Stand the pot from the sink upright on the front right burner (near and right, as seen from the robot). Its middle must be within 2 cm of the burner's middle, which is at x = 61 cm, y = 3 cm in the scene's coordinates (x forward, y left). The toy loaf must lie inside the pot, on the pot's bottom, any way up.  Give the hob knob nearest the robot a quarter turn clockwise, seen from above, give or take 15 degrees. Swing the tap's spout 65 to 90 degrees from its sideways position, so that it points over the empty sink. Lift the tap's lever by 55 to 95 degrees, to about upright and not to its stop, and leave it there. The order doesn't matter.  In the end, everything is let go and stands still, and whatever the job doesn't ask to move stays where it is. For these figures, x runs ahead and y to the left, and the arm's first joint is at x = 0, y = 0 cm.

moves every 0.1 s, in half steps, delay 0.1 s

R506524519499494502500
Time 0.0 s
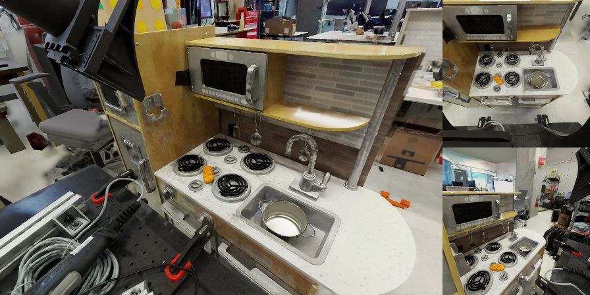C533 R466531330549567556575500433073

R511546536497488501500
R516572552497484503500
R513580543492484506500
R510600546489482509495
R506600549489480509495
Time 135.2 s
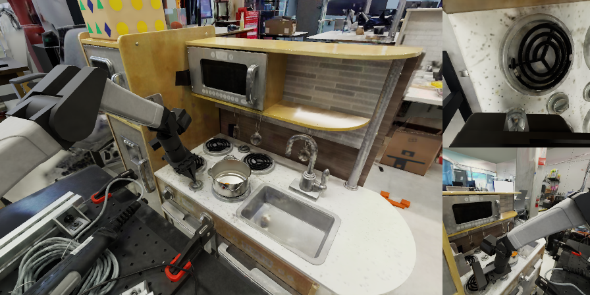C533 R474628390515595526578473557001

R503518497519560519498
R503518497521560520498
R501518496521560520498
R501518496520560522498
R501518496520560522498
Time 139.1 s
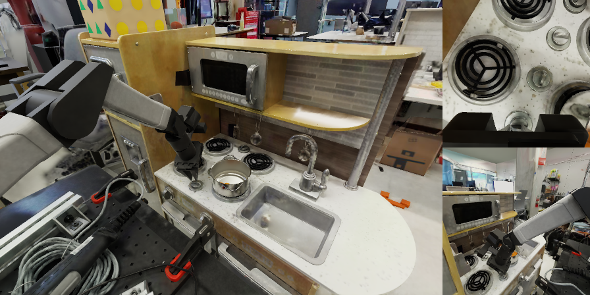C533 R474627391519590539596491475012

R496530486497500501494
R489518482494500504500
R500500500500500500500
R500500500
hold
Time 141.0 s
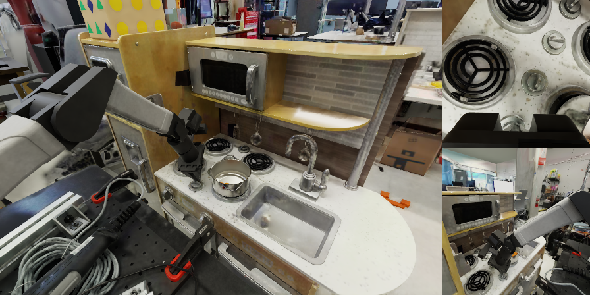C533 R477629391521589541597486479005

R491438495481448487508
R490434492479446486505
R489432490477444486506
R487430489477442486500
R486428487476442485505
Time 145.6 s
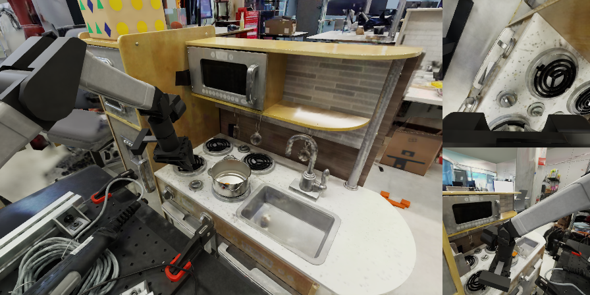C533 R473614391511597520511479597027

R500538483492494504500
R500536483492496504500
R500536483492498504500
R499534485492500504500
R498522489
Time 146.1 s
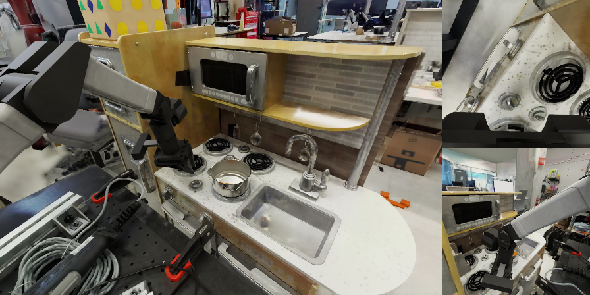C533 R473617390510598517507482598027

R499506496
R501492504
R503488510
R501490509
R501488509
R504488508
R502490507
R502490507
R502490507
R502490507
R502492507
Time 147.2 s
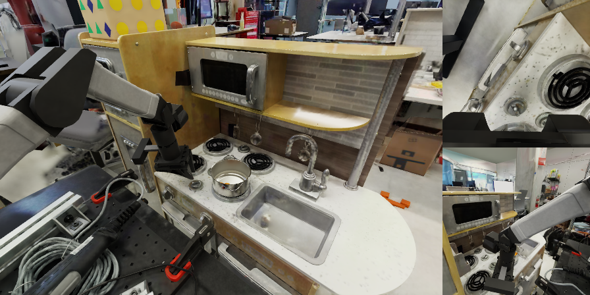C533 R473620388509599515507485599027

R501494504
R499494502
hold
hold
R502508501495494502500
R504520501490488505500
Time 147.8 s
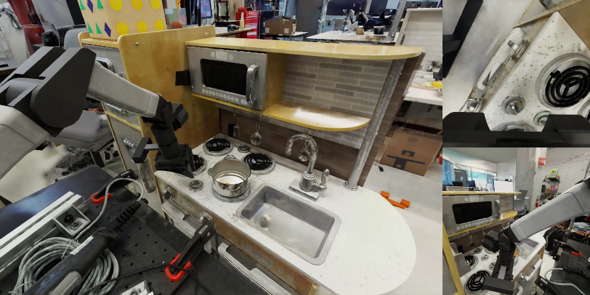C533 R473619389509598515507484598027

R505530504485486506500
R503552492480484508500
R493572470473486510500
R488578460473488512500
R488568460476490509500
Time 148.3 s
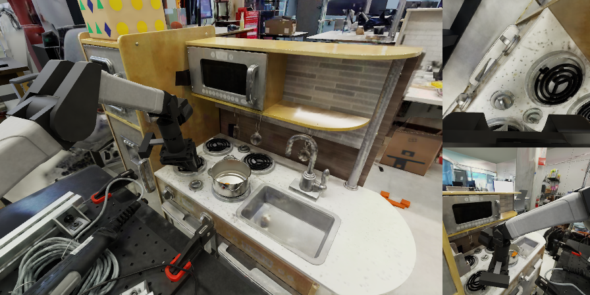C533 R476619394508599514501486599027

R490556469483492507500
R491550476488494504500
R496548482490496503500
R497552484492496504500
R497550484492496504500
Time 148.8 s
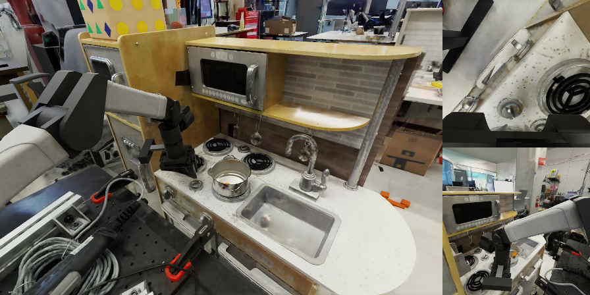C533 R475623391505599509498491600027

R496544482492498504500
R497540484493498502500
R497536484493498502500
R496534486493498502500
R497536484493498502500
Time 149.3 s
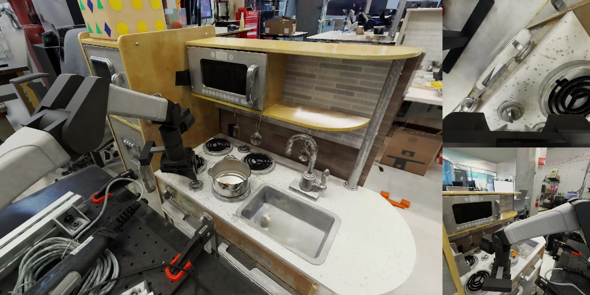C533 R475625391505600508498492600027

R497532484495498502500
R498522487
R501512492
R499508496
R497508497
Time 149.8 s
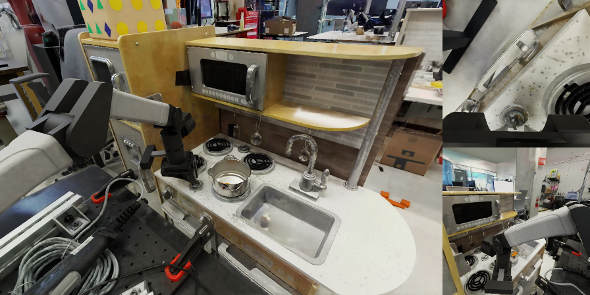C533 R475628390504600506497494600027

R497508497
R496506499
hold
R500498506
R501496509
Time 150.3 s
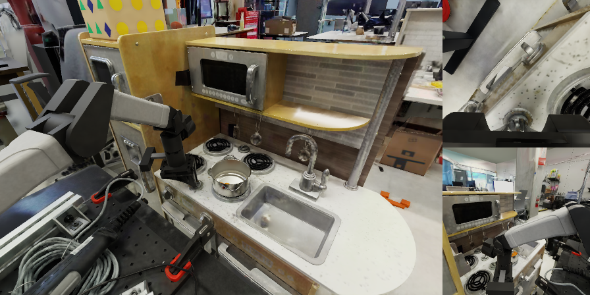C533 R474630388503600505497495600027

R500496506
R501496504
R501496504
R499496504
R501496504
R501496503
R501496503500500500495
R499496502500500500495
R501496504500500500492
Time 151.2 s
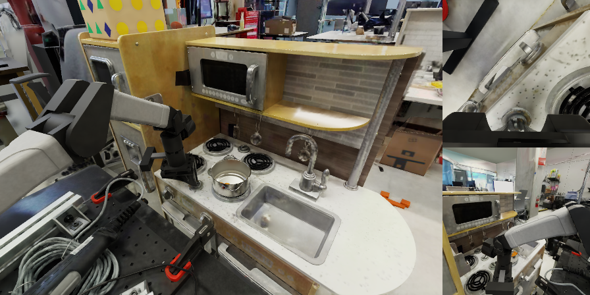C533 R474630389503600505497495600022

R499496502500500500492
R500498500500500500492
R498500495498500499495
R499500497498500499495
R499500497498500499495
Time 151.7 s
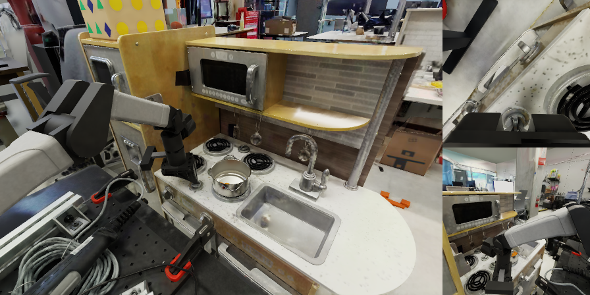C533 R475629389504600506497494600006

R500500500500500500495
R500500500500500500495
R500500500500500500495
R500500500503514499506
R500502500506530500500
R500502500508542501500
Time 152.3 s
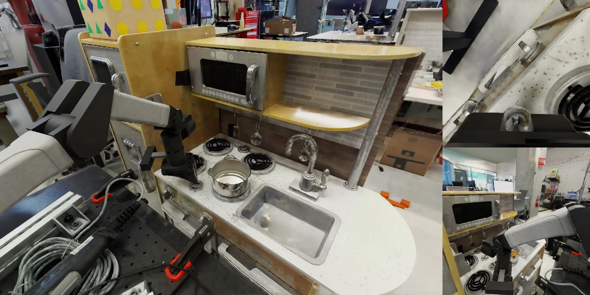C533 R475629389504600506499494600005

R503502499510550501500
R503502499511554499500
R503502499513556500500
R502502501512556502500
R502502501512556502500
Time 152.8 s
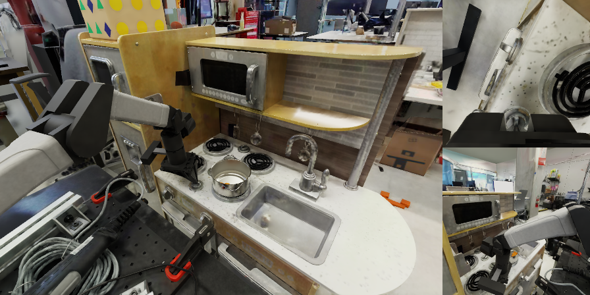C533 R475629389504599510526489596005

R502502501512556502500
R502502501512558502500
R502502501514558503500
R502502501514558503500
R502502501514558503500
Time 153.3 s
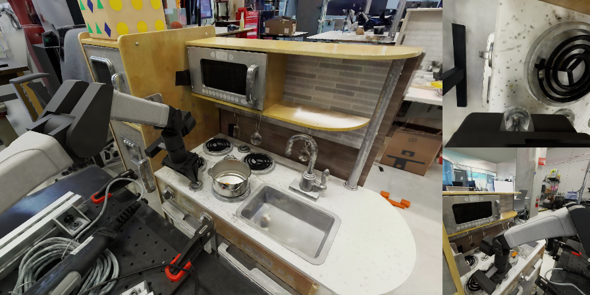C533 R475629389507599515554484583005

R502502501513556505500
R502502501513556505500
R501500503514556507500
R499500504511542506500
R499500504509528505500
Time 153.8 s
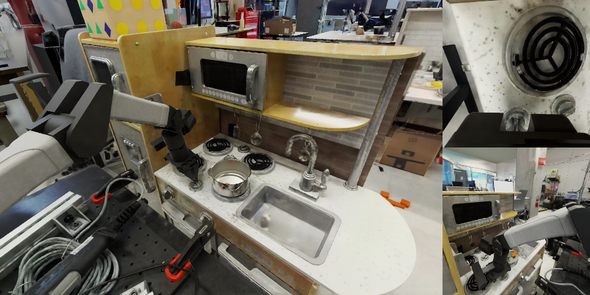C533 R475629389510598518576480562005

R499502504506518502500
R499502504504512501500
R499502504504508501500
R499502504504508501500
R499500504504506501500
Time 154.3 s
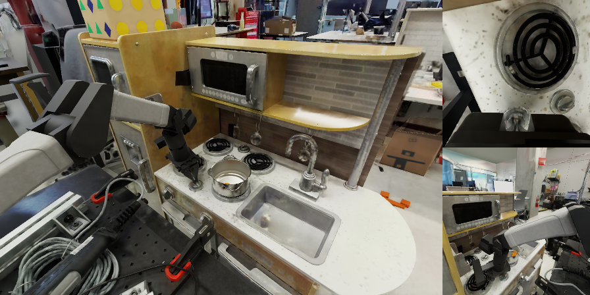C533 R475629389511598519581480555005

hold
hold
hold
hold
hold
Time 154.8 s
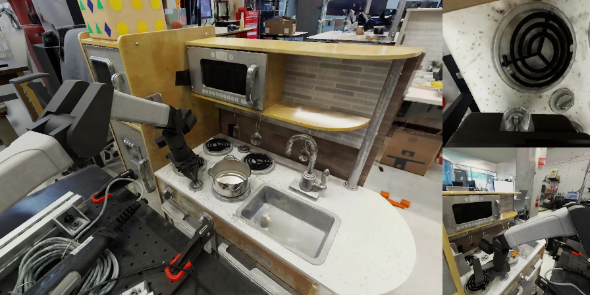C533 R475629389511597520582480553005

hold
R499502502505512504500
R499502504509526505500
R499502504512538508500
R499502504514544509500
R499502504513546511500
R499502504513548511500
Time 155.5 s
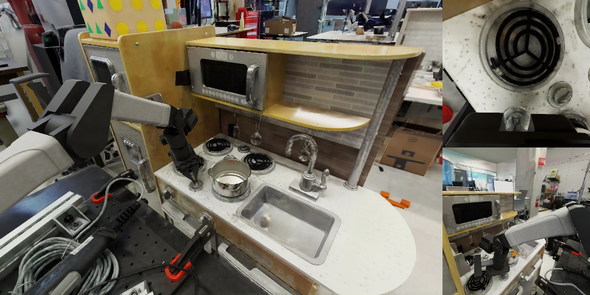C533 R475629388512597522591480537005

R499502504515548512500
R501502504514550513500
R501504504514550513500
R501504504514550513500
R501504504514550513500
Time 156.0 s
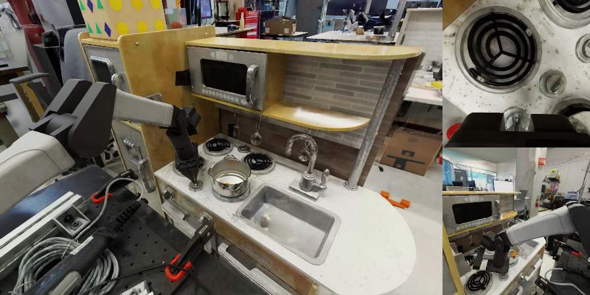C533 R475629388514596525598484507005

R501504504514550515500
R501504504512550515500
R501504504512550515500
R501504504512550515500
R501504504512550515500
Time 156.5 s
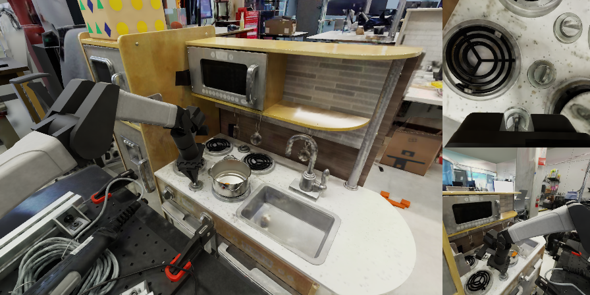C533 R474629388514595527597492477005

R501504504509536510500
R501504504506522506500
R501506503503512503500
R501504503504506501500
R501504503
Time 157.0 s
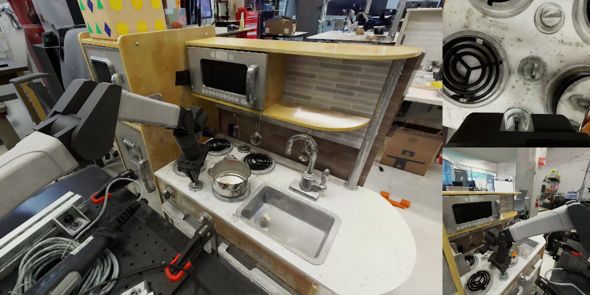C533 R474629388514595527591498460005

R501506503
R501504503
R501504503
R501504503
R501504503
R501504503
R501504503
R501506503
R501506503502500501514
R501504504502500501514
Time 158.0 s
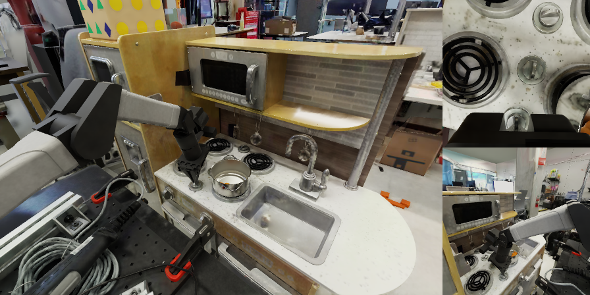C533 R474629389514595528591499458006

R501504503500500500510
R501504492
R500504487494500498500
R502504488494500498500
R502504488494500498500
R501482490494500498500
R499462489
R499430489
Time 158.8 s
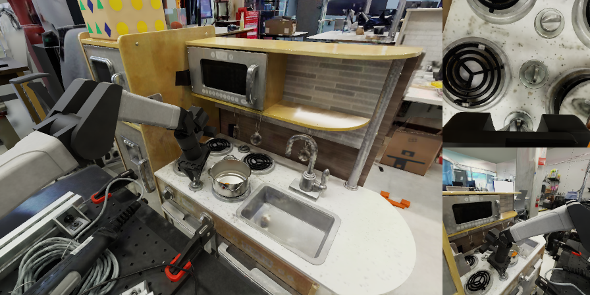C533 R474629390513594531591501459020

R499396489
R507354492504502495500
R511356504509502493500
R521332514517504487500
R536346512531512479504
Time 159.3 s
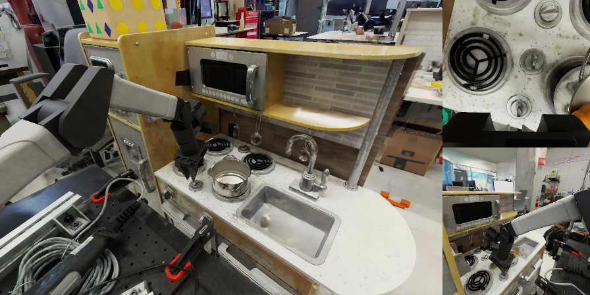C533 R472621386511596526591501459020

R544362501540518476500
R560376504550522471506
R579380521561526464500
R596384533565526459506
R605384539568524458500
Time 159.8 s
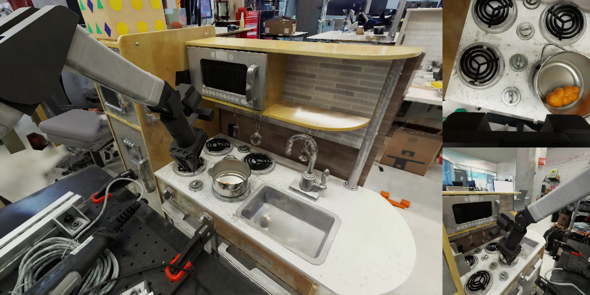C533 R475608379522590538587500450025

R617396542564522455505
R626406539562520456500
R612412537552516461500
R610420532547516461500
R608432529545514463500
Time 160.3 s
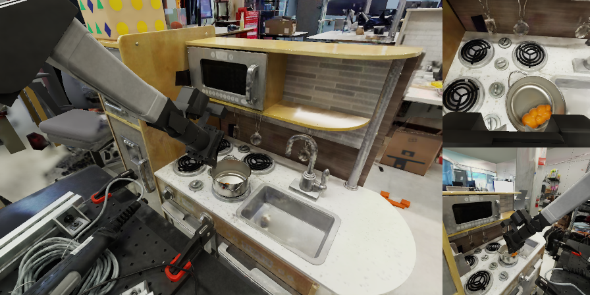C533 R492604381542571557580500440030

R603450521540512463500
R606474511535512466505
R604498500530514468505
R595508495527512471500
R599496501528512467500
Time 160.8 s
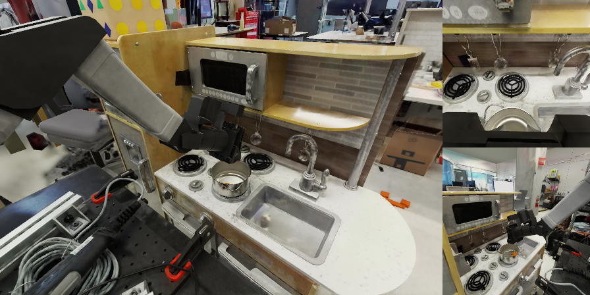C533 R510601383558549565575501434034

R607474508531512464500
R610454517535510461500
R610446517535510459505
R602448512534510463505
R588456509529508466500
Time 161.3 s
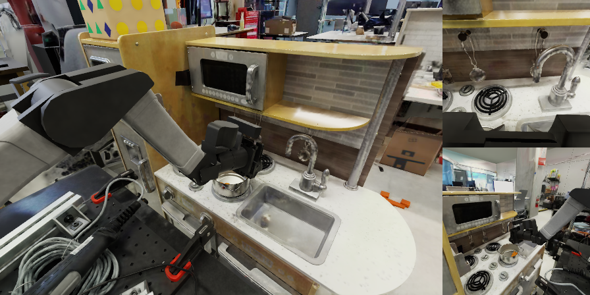C533 R527607382568531566569501428037

R571462508522506472500
R555462506519504477500
R545460511513502481500
R539460516512502485500
R536462517508502488500
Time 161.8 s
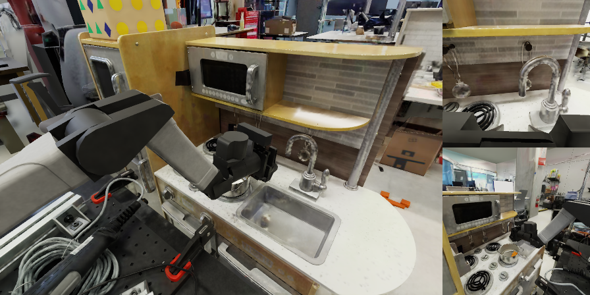C533 R537607383573516566567501425039

R533470514506502489500
R531480509505502493500
R528488505502502494500
R527496503
R523498502
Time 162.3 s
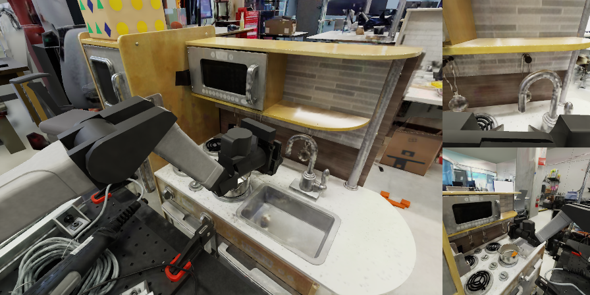C533 R541603387574509566566502425039

R517498500
R514498496
R512496496
R512496496
R512496496
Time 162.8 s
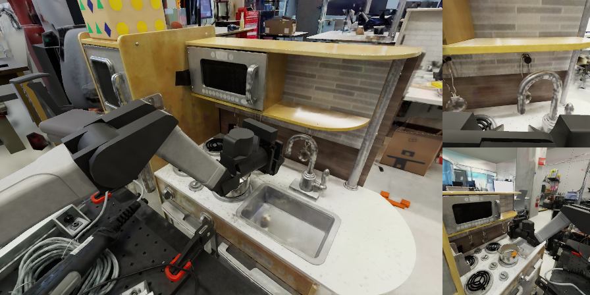C533 R542603387574509566566502425039

R512496496
R508498496
R503502497
R498504499
R497504501
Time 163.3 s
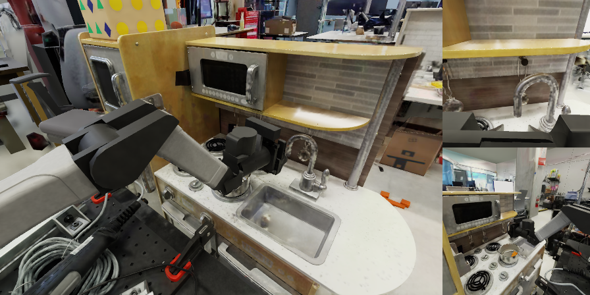C533 R544602387575509565566501425039

hold
hold
hold
hold
hold
